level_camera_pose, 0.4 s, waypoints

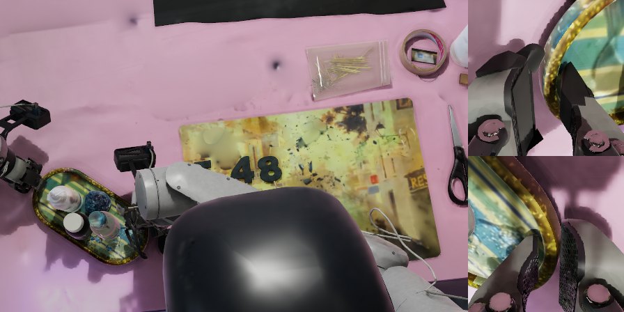R -163 1275 169, -29 95 -7, 93 30 22, 11. L -365 1275 244, 28 95 -12, 86 -30 -40, 9. Camera 1303, 0 97 23, 100 0 0
R459819292471595493593530522011 L409819311528595488586470460009

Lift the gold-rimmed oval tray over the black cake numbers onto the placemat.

R492814302473596490588529537000 L439814312529595493592470474000
